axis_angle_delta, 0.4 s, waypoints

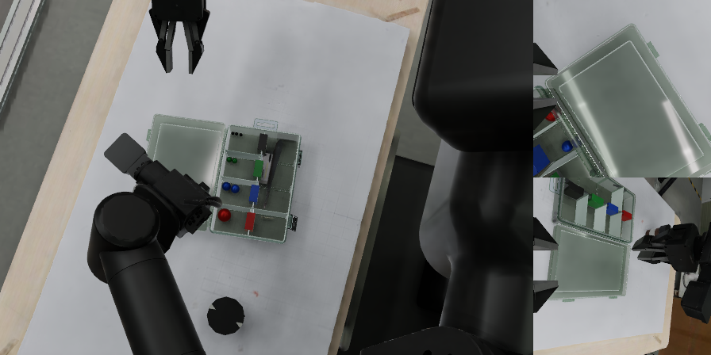R 434 -145 139, -18 77 -62, 97 23 0, 31. L 342 84 82, -4 -4 -100, -43 -90 5, 23. Camera 176 216 1103, 7 -22 -97, -96 -29 0

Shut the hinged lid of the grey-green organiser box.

right position: 0.0 0.0 0.0; gripper: 3.2
left position: 4.1 1.1 -0.1; rotation: 0.13 0.16 0.98 26.6; gripper: 2.4
